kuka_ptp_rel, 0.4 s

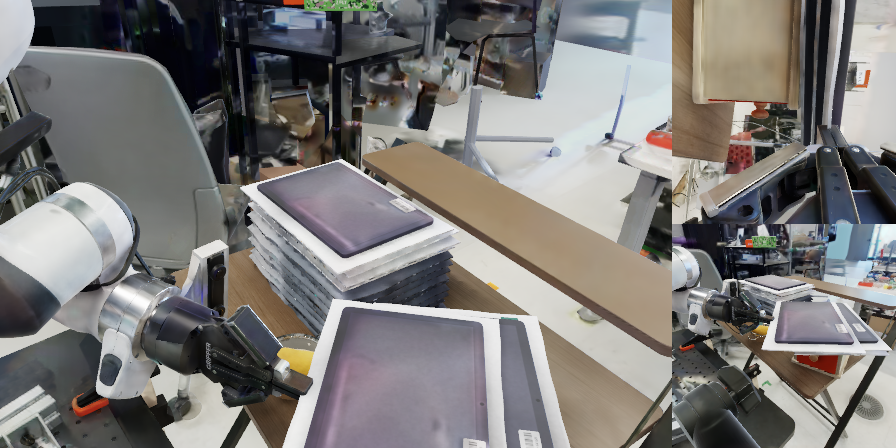R joints 48 31 -23 -147 -91 109 -95, 445 -80 137, 51 -85 -13, 8 -11 99, 3. Camera 240 -432 572, 50 70 -51, 81 -58 0

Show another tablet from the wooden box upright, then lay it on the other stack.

PTP_REL {A1 -0.34, A2 -0.49, A3 -0.61, A4 0.01, A5 -0.61, A6 0.44, A7 -0.58}
GRIP(43.2)
